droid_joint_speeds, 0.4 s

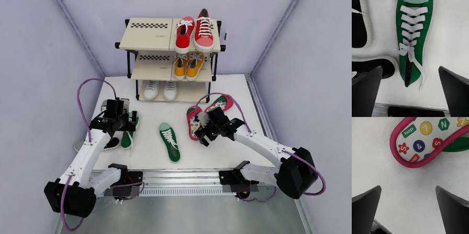R joints 33 70 44 -34 -11 -13, 207 -141 77, 29 42 -86, 76 -65 -5, 87. L joints -9 60 52 -47 -11 -2, 247 299 146, 58 10 -81, -2 -99 -14, 88. Camera -113 16 849, 50 1 -86, -1 -100 -1

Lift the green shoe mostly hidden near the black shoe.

[0.04, 0.04, -0.03, 0.04, 0.04, -0.02, 0.01, 0.04, 0.04, -0.08, 0.08, -0.01, 0.09, 0.00]
